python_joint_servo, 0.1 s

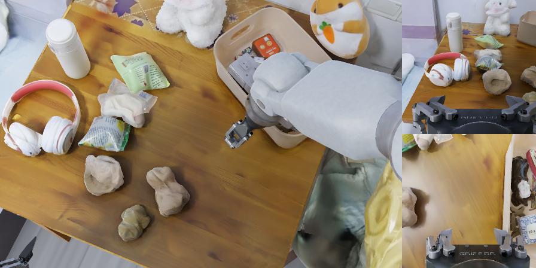R joints -128 -82 56 85 131 -35 -7, 529 -88 149, 9 12 -99, 68 -73 -2, 72. L joints 128 -72 -75 -136 -28 31 30, 302 347 188, 79 -20 -58, -24 -97 0, 102. Camera 148 -17 1156, 35 2 -94, 5 -100 0
right.servo_j([-2.237, -1.436, 0.977, 1.491, 2.291, -0.616, -0.122])
right.gripper.move(0.072)
left.servo_j([2.241, -1.262, -1.307, -2.380, -0.496, 0.546, 0.529])
left.gripper.move(0.102)

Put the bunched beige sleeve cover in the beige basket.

right.servo_j([-2.243, -1.490, 1.010, 1.540, 2.452, -0.591, 0.024])
right.gripper.move(0.078)
